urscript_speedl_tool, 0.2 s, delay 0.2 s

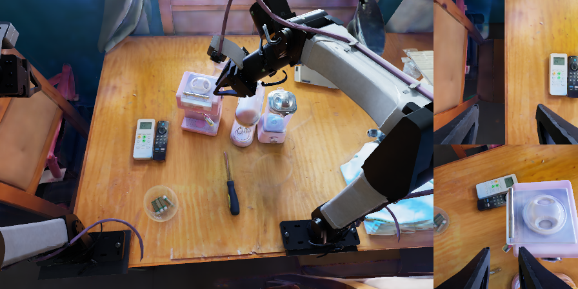R 23 464 397, -69 72 6, 20 12 97, 24. L -375 402 334, -4 88 47, 100 1 6, 48. Camera 716, 3 89 46, 100 -4 0

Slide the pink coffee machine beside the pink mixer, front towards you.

speedl(in_tool([0.005, -0.004, -0.002, 0.01, 0.01, -0.02]), a=5) # right
rq_move(185) # right
speedl(in_tool([0.000, 0.000, 0.000, 0.00, 0.00, 0.00]), a=5) # left
rq_move(114) # left
